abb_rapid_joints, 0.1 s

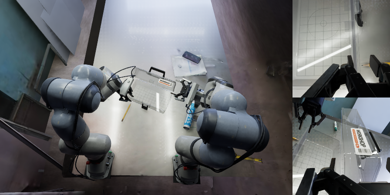R joints -13 -13 -1 -162 96 114 1, 432 -181 236, 50 82 -29, 81 -32 50, 88. L joints 2 7 -14 -146 -51 143 -36, 405 116 82, -9 -50 -86, -93 36 -11, 36. Camera -169 -17 1214, 46 1 -89, 5 -100 1
T_ROB_R: MoveAbsJ [-12.6,-13.2,-1.2,-161.9,95.7,114.0,1.2], vmax, fine, tool0;
T_ROB_R: g_MoveTo 87.6;
T_ROB_L: MoveAbsJ [1.5,6.9,-14.1,-146.5,-51.1,142.7,-35.6], vmax, fine, tool0;
T_ROB_L: g_MoveTo 36.2;

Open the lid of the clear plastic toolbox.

T_ROB_R: MoveAbsJ [-11.3,-9.7,0.0,-159.6,97.4,115.1,1.0], vmax, fine, tool0;
T_ROB_R: g_MoveTo 83.8;
T_ROB_L: MoveAbsJ [1.4,10.1,-14.3,-144.5,-51.8,143.8,-34.9], vmax, fine, tool0;
T_ROB_L: g_MoveTo 32.4;
